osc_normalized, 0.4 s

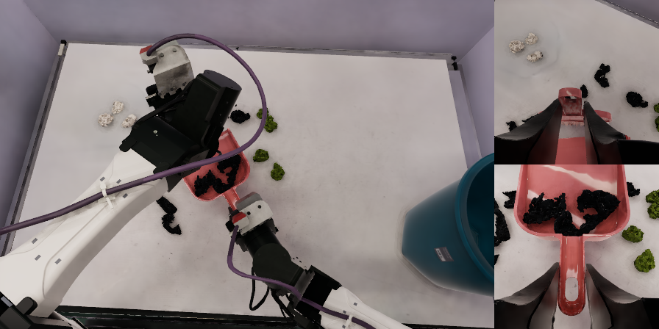R 284 24 112, 81 52 -27, 54 -84 3, 25. L 455 151 219, 77 43 -47, 49 -87 -1, 21. Camera 147 2 763, 34 1 -94, 4 -100 1

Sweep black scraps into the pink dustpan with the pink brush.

[0.216, 0.043, -0.085, -0.148, 0.211, 0.135, 1.00, 0.189, 0.209, -0.012, 0.000, 0.011, 0.160, 1.00]
